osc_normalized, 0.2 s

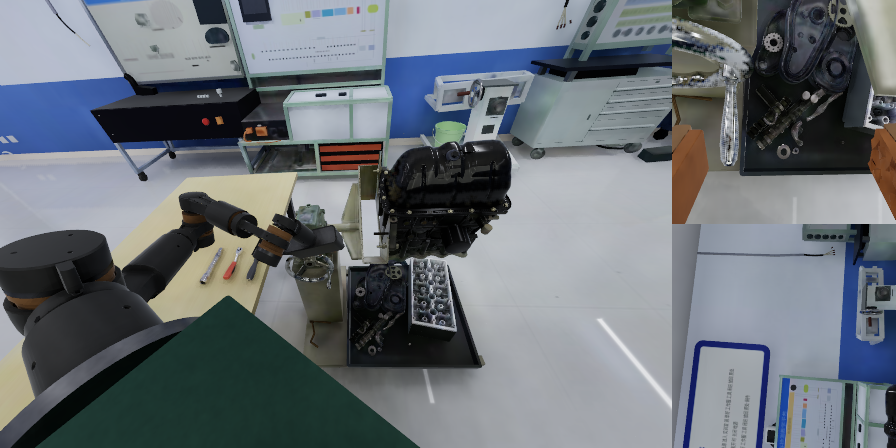R 107 -494 620, 99 1 15, 15 -1 -99, 72. L 446 357 88, 50 10 -86, 56 -80 24, 41. Base. Head 35 43. Camera 91 32 625, 59 46 -67, 57 -82 -6

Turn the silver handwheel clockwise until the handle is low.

[0.000, 0.000, 0.000, 0.000, 0.000, 0.000, -1.00, 0.052, 0.003, -0.178, -0.111, -0.067, 0.045, -0.15, 0.000, 0.000, 0.000, 0.000, 0.000]
